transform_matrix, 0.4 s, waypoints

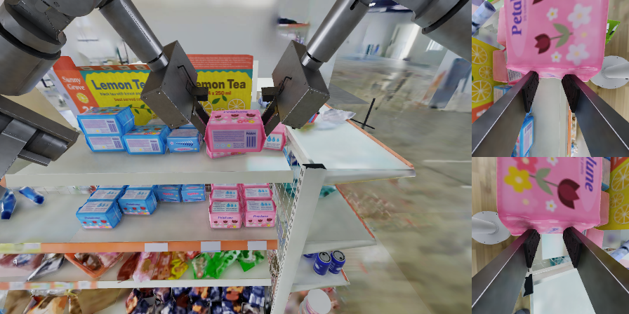R 503 -73 532, 35 36 -86, 93 0 38, 31. L 506 75 533, 35 -37 -86, -93 -1 -37, 31. Base. Head 0 33. Camera 55 0 732, 84 0 -55, 0 -100 0
right matrix: -0.133 0.927 0.351 0.503 0.933 -0.003 0.361 -0.073 0.336 0.375 -0.864 0.532; gripper: 0.031
left matrix: -0.126 -0.927 0.352 0.506 -0.929 -0.014 -0.369 0.075 0.347 -0.374 -0.860 0.533; gripper: 0.031
base: 0.000 0.000 0.000
head: 0.000 0.576

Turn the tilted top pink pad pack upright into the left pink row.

right matrix: -0.135 0.927 0.351 0.503 0.932 -0.002 0.363 -0.074 0.337 0.376 -0.863 0.532; gripper: 0.030
left matrix: -0.130 -0.927 0.353 0.506 -0.927 -0.013 -0.376 0.075 0.353 -0.376 -0.857 0.533; gripper: 0.030
base: -0.019 0.005 0.000
head: 0.000 0.569
